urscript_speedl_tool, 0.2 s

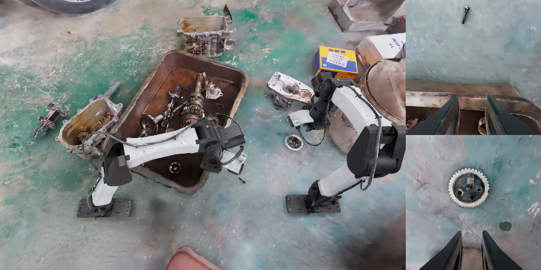R 416 803 458, 1 100 -1, -23 1 97, 22. L 48 788 293, 16 99 1, -35 6 -93, 30. Camera 928, 0 88 47, 100 0 0

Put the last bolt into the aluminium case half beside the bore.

speedl(in_tool([-0.001, 0.005, -0.005, -0.03, 0.00, 0.00]), a=5) # right
rq_move(201) # right
speedl(in_tool([0.177, -0.020, 0.182, 0.06, 0.09, 0.60]), a=5) # left
rq_move(180) # left
